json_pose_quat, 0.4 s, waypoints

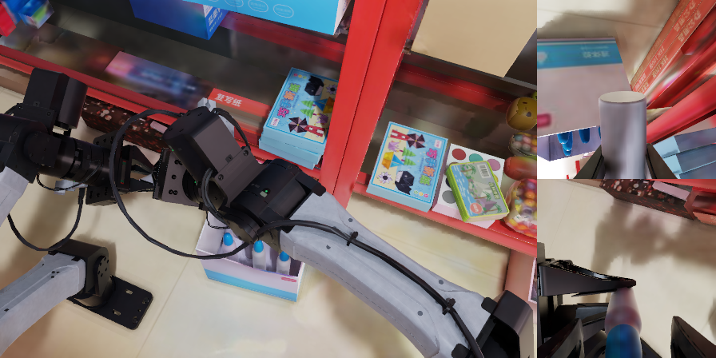R 165 199 248, 24 72 -65, 45 -67 -59, 54. L 162 250 197, 40 -50 -77, 90 36 23, 22. Camera -78 -51 811, 45 19 -87, 39 -92 0
{"right": {"position": [0.165, 0.199, 0.248], "rotation": [0.367, -0.892, -0.170, -0.202], "gripper": 0.054}, "left": {"position": [0.162, 0.250, 0.197], "rotation": [0.330, 0.557, 0.757, -0.088], "gripper": 0.022}}

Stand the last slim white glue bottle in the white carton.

{"right": {"position": [0.167, 0.201, 0.249], "rotation": [0.370, -0.891, -0.171, -0.198], "gripper": 0.000}, "left": {"position": [0.162, 0.250, 0.196], "rotation": [0.330, 0.555, 0.758, -0.087], "gripper": 0.000}}
